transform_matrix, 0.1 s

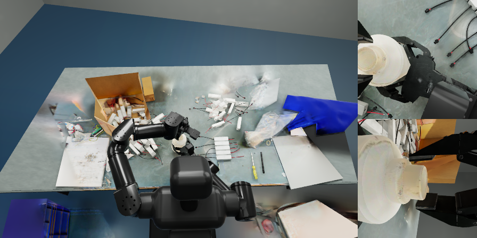R 456 33 97, 82 54 -17, 55 -83 0, 85. L 448 25 191, 1 1 -100, -83 56 -1, 45. Camera -95 48 1373, 49 -2 -87, -2 -100 1
right matrix: 0.140 0.551 0.823 0.456 0.091 -0.834 0.544 0.033 0.986 -0.002 -0.167 0.097; gripper: 0.085
left matrix: -0.564 -0.825 0.015 0.448 -0.825 0.565 0.009 0.025 -0.016 -0.007 -1.000 0.191; gripper: 0.045

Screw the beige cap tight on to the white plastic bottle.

right matrix: 0.140 0.550 0.823 0.456 0.091 -0.835 0.543 0.033 0.986 -0.001 -0.167 0.097; gripper: 0.046
left matrix: -0.504 -0.864 0.005 0.444 -0.864 0.504 0.001 0.020 -0.003 -0.004 -1.000 0.190; gripper: 0.000
